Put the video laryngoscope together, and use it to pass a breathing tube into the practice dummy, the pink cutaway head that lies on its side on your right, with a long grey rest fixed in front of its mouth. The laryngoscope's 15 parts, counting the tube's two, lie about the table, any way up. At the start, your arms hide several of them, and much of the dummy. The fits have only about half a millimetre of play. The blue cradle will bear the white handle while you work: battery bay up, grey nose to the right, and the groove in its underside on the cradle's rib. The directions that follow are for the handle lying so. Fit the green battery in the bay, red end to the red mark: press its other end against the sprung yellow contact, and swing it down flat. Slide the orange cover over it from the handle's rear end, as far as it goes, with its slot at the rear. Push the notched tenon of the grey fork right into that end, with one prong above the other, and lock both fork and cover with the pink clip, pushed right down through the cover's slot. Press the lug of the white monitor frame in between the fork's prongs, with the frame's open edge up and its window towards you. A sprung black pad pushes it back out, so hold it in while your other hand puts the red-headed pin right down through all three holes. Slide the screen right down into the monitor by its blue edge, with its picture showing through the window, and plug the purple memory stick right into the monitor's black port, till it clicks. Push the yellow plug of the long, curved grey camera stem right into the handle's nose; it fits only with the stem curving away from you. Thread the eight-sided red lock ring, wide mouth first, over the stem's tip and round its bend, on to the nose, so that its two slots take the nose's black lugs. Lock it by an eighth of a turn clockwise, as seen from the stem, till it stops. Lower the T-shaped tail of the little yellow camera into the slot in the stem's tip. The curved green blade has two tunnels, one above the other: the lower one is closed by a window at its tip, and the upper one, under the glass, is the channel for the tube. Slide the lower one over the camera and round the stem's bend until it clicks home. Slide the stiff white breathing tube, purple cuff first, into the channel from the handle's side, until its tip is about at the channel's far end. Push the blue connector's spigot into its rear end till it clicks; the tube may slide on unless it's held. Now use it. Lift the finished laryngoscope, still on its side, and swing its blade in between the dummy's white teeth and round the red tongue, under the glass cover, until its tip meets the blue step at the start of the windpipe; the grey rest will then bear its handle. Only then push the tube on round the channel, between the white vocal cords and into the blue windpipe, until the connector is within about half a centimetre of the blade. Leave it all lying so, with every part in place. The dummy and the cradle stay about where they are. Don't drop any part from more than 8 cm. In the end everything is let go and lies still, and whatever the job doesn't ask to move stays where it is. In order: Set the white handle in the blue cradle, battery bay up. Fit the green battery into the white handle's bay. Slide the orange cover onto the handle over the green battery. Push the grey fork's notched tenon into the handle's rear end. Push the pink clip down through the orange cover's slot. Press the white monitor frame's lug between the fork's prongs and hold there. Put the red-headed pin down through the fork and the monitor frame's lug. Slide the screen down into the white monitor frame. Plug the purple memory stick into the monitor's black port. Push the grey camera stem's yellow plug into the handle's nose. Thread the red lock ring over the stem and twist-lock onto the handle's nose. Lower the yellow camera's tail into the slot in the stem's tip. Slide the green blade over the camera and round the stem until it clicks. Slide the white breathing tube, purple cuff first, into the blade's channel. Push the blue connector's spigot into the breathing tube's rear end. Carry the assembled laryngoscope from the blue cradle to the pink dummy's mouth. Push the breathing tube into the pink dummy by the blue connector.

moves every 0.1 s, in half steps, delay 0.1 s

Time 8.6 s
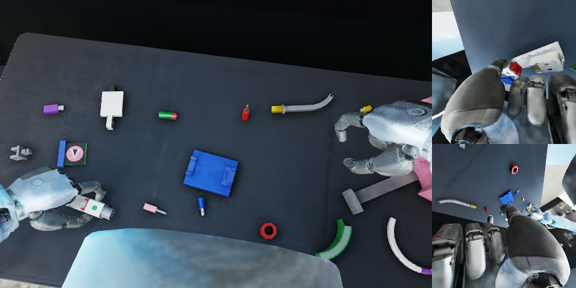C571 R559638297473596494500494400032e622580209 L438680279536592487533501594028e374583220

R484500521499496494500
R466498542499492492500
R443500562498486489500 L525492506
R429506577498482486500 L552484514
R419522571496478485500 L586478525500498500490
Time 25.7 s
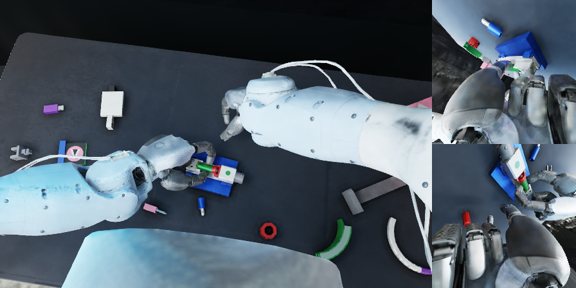C571 R509679324480594473480469407032e567575268 L499681300559580491518498598013e402600258

L500508500506500519490
L500504500503500512490
hold
hold
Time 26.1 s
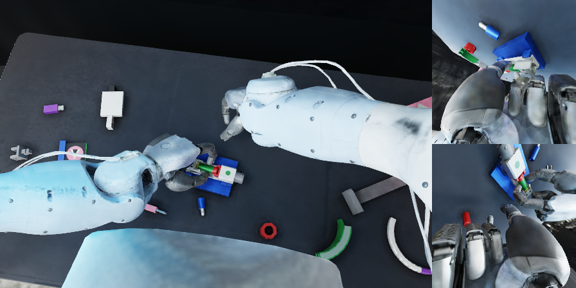C571 R509679324480594473480469407032e567575268 L499682300551586493519497598013e404598260

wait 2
L500502500500500500517
L500500500500500500517
L500500500500500500513
hold
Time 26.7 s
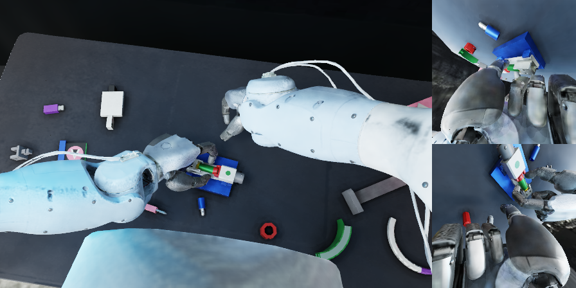C571 R509679324480594473480469407032e567575268 L499682300550586493518497598024e404598260

hold
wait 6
L494482501
L489464502
L464450508
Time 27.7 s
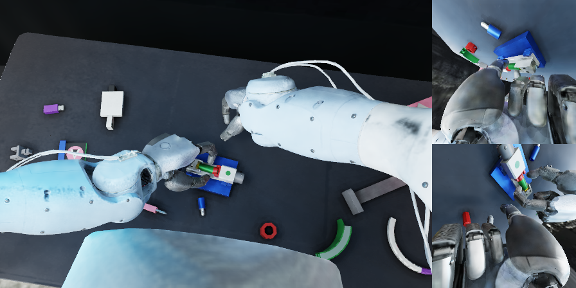C571 R509679324480594473480469407032e567575268 L499680300550586493519497598025e402596259

L441442508
L408446513
L384454515
L373466512500496503500
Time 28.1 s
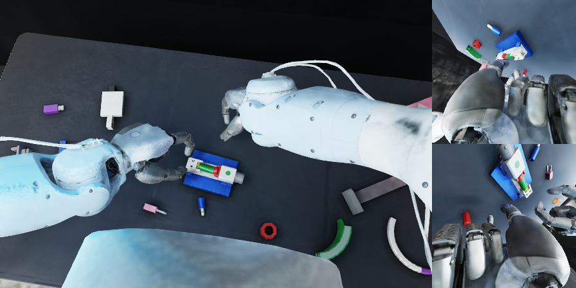C571 R509679324480594473480469407032e567575268 L487670301550586493519497598025e393589253

L372472506498494506500
L372484496499490512506
L372492491498488516506
L371500485496486519508
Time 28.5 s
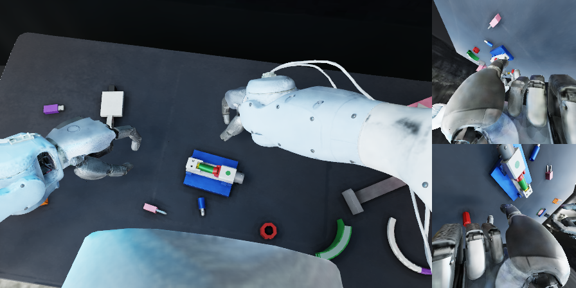C571 R509679324480594473480469407032e567575268 L460665302546589494515499599027e380583236

L370504482497484520506
L372508481498482523508
L372508481498482523506
L373506479496484522508
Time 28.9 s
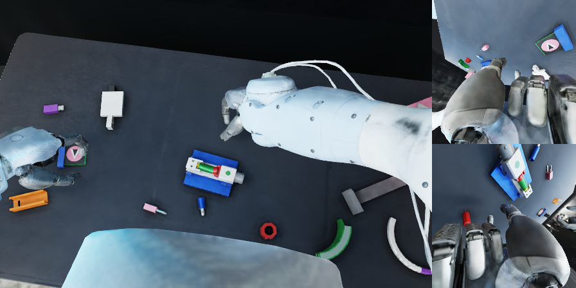C571 R509679324480594473480469407032e567575268 L430666298530595496503504600037e373581217

L371506478496484522506
L390514477497482528507
L408524473498482533505
L457538467497482543500
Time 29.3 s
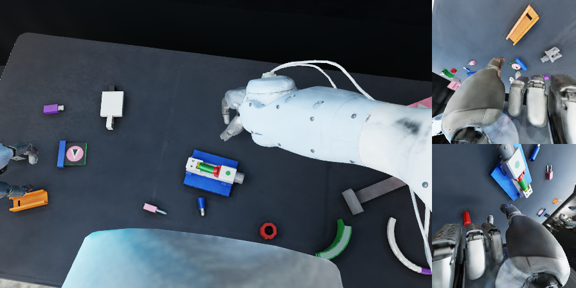C571 R509679324480594473480469407032e567575268 L405669293511599496489505599046e372582206

L499550464497482550500
L520544470499488542500
L522536477499492532500
L514518488498496516500
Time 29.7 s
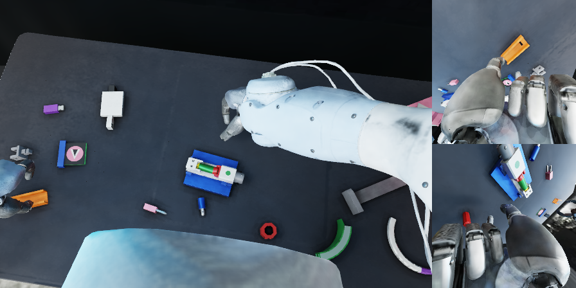C571 R509679324480594473480469407032e567575268 L403677288482598494477501597047e372582209

L507504498
hold
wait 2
L498512499
L496522499
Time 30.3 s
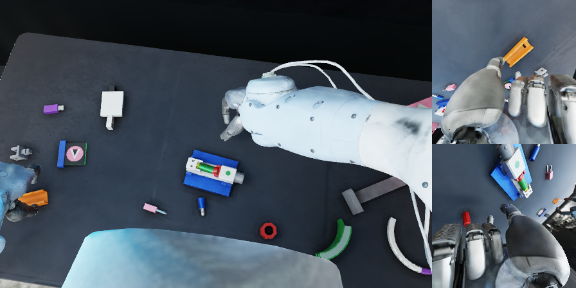C571 R509679324480594473480469407032e567575268 L405680286475597493475501597047e372582214

L494534498
L494540498
L497534498
L498524499
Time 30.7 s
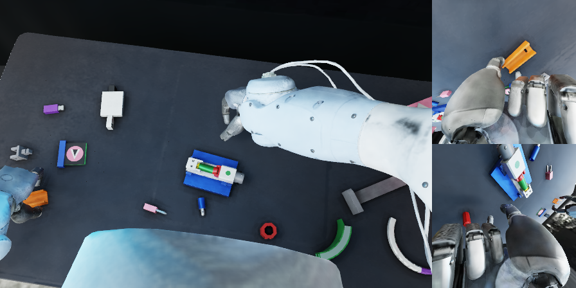C571 R509679324480594473480469407032e567575268 L404687286475597493475500597047e373583218

L498514499502500501483
L500510500502500501483
L500506500500500500462
L501502498500500500470
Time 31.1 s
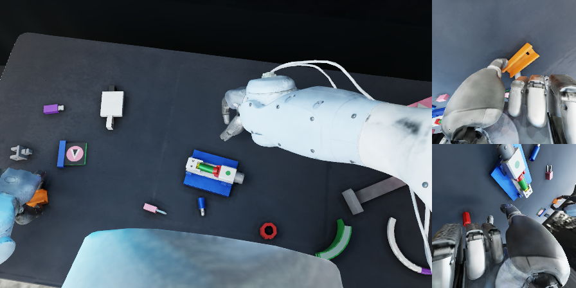C571 R509679324480594473480469407032e567575268 L404690286475597494476500597031e374584220

L500500500500500500476
L498500499500500500476
L501500498500500500476
L500490500
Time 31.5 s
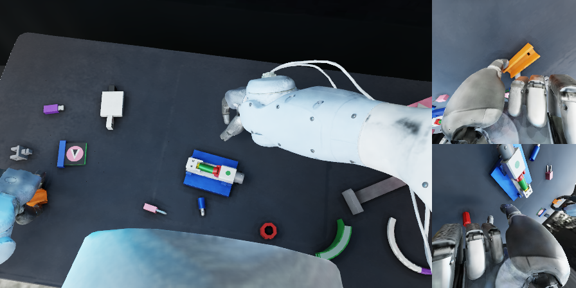C571 R509679324480594473480469407032e567575268 L404690286475597494476500597027e374584220

L500480500
L500470500
L500466500
L500472500
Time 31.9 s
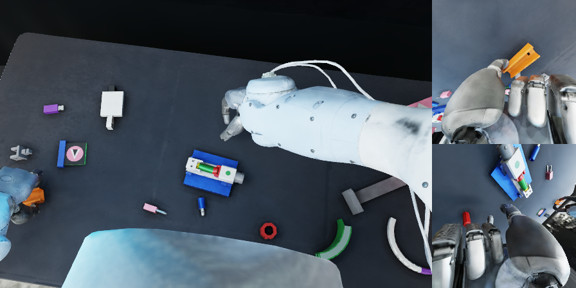C571 R509679324480594473480469407032e567575268 L404685286475597493476500597027e373583217

L500480500
L500490500
hold
hold
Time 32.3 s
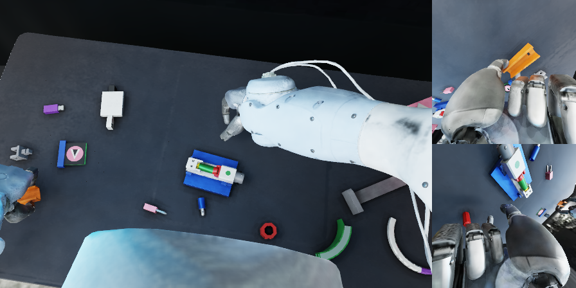C571 R509679324480594473480469407032e567575268 L404682286475597494475500597027e372582214

hold
R492494497488512509500
R483488492477524518500
R477482490464540528500 L524492508509510492490
R471478488451550535500 L549482515515520484490
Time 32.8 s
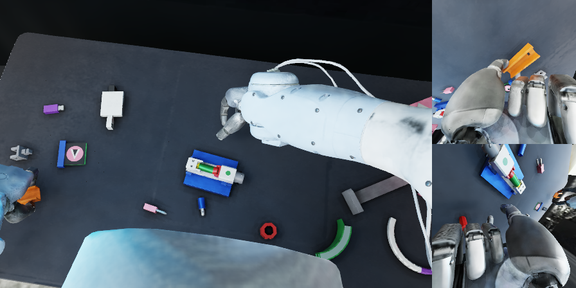C571 R507677322467588465471455415032e568577268 L405681286476597495477499597027e372582213

R470478487450550537500 L576470519524532475490
R468476486450550537500e511518498 L595462527530542467490
R471476486450552537506e510514497 L600462527531544466490
R470476487450552537506 L600462527532542467490
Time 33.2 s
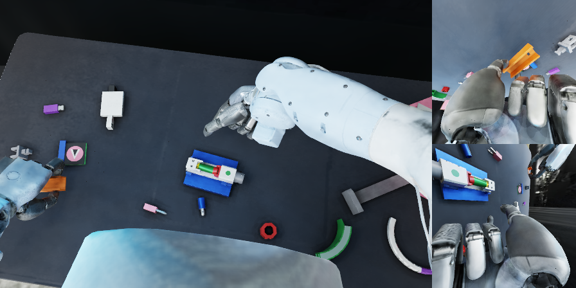C571 R499672319430557456463420453032e572583267 L422674291498598518501482598027e372582211

R471478488450552537510 L602462527530544467490
R471478488450552537508 L604462528530544467490
R471478486450552537508e519512492 L603462530532544467490
R471478486448550536505e518508493 L604464528531546466490
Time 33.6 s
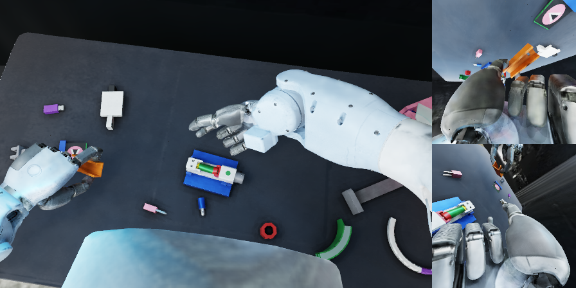C571 R493668316407524471477403494042e577589265 L440667296526590534522460589027e373583217

R470476487451550535500 L605462527531546466490
R471478486450552537500 L607462528531544466490
R476480489453546532500 L594468525527540470490
R478484489460540527500 L584472521525536474490e539556552
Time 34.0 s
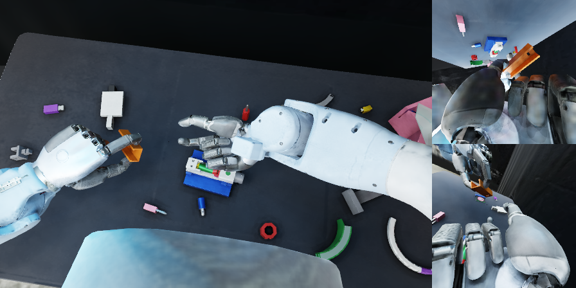C571 R485662312401489510514409538045e583594262 L464658303563568538535431564027e380589236

R483488492472530521500 L564478515517526480490e525568516
R489492494479522514500e505508496 L542492507511518486490
R494496498490510507500e500498500 L519498504505508494490
L506502499
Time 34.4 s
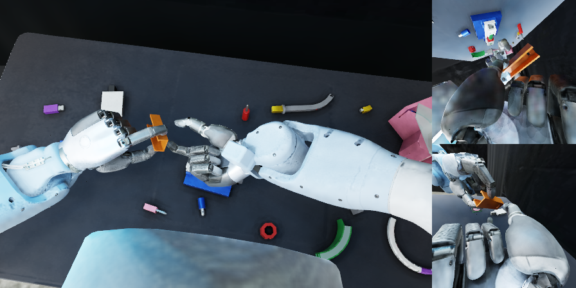C571 R482659311408480533535421550045e586598259 L476654306577554533535420548027e386599241

hold
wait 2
R480496507
R459494514
R458494513
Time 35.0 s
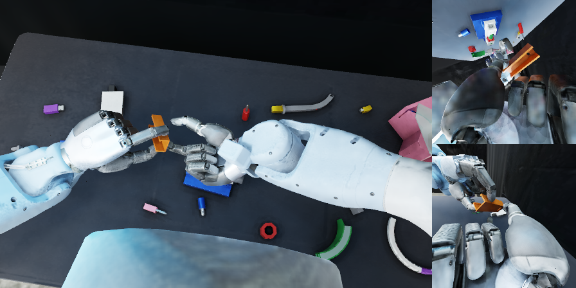C571 R479659312408479533536421550045e584598260 L476654306577554533535420548027e386600241

R467494510
R482496507500502500485
R496500502500502500485
R500502500500500500493
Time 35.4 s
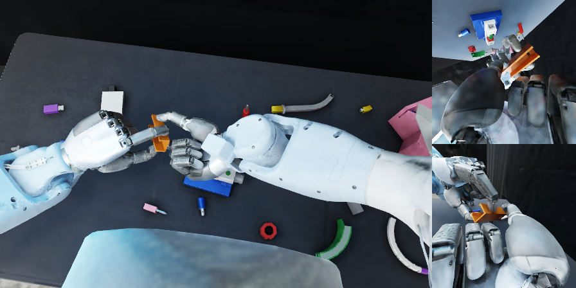C571 R473657314408479533536421550036e580598262 L476654306577554533535420548027e386600241

hold
hold
hold
R500500500500500500468
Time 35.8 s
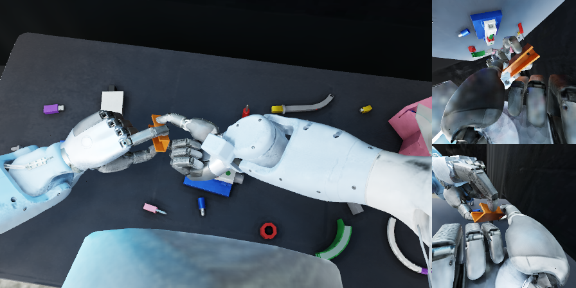C571 R473658314408479533536421550032e579599262 L476654306577554533535420548027e386600241

R500500500500500500468
R500500500498500499473
R500500500498500499473
R500500500500500500473
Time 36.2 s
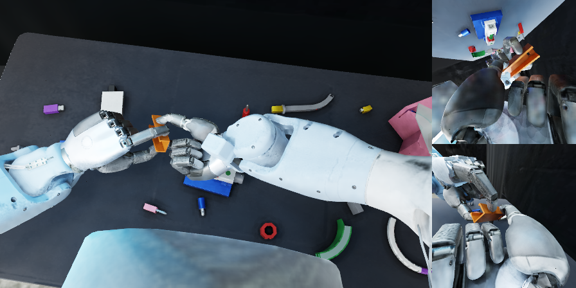C571 R473658314408479533536421550029e579598262 L476654306577554533535420548027e386600241

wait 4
L500500500500500500517
L500500500500500500517
L500500500500500500516
hold
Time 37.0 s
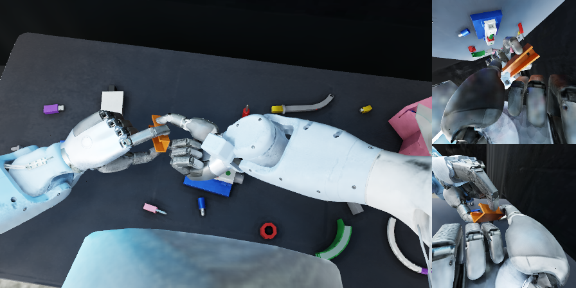C571 R473658314408479533536421550029e579598262 L476654306577554533535420548038e386600241

hold
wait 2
L492494497
L485490494
L480486490
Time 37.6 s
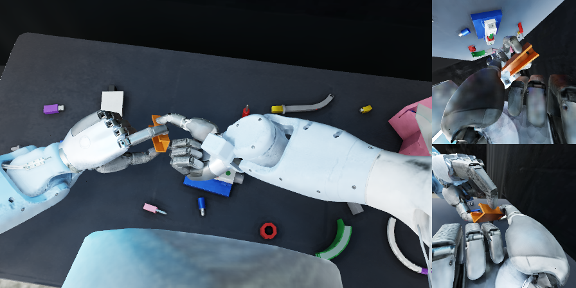C571 R473658314408479533536421550029e579598262 L475653306577554533535420548039e385600240

L476484489e481502468
L479488492e486506469
L484496491
L494496495
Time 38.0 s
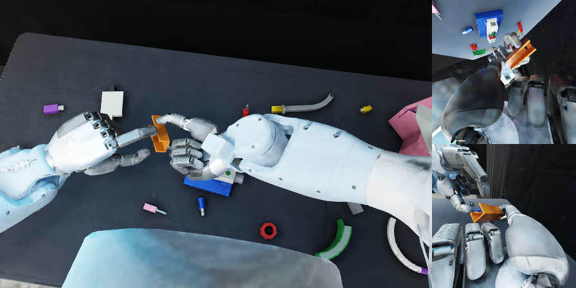C571 R473658314408479533536421550029e579598262 L471650304577554533535420548039e382599236

hold
hold
hold
R522504494516492489490
R544506488530484477490
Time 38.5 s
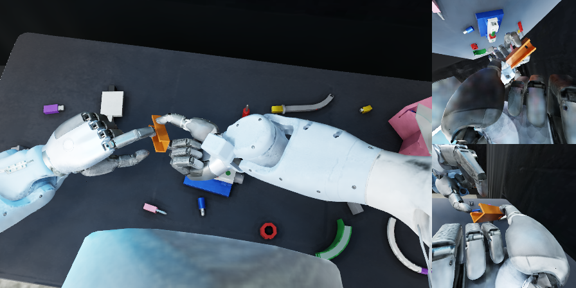C571 R474658313407480531534420549029e580597262 L470650304577554533535420548039e382599235

R571510486546476465490
R586512479559468459490
R593518480563468457490
R591524479563468457490
